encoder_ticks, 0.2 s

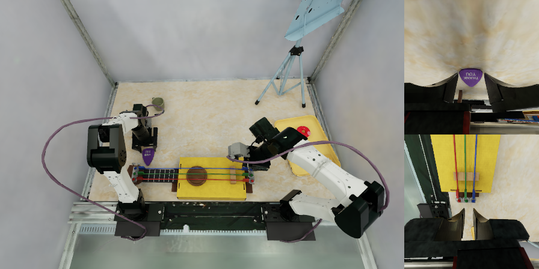R joints 36 64 57 -67 -18 -51, 151 -164 152, 0 42 -91, 100 -1 0, 20. L joints 1 105 64 -45 0 -4, 295 313 14, 6 1 -100, 9 -100 0, 67. Camera -162 0 960, 50 4 -87, 1 -100 -4
2456,2776,2693,1287,1839,1464,20,2060,3244,2774,1538,2045,2002,67

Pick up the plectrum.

2456,2776,2693,1287,1839,1464,20,2060,3244,2774,1538,2045,2002,48
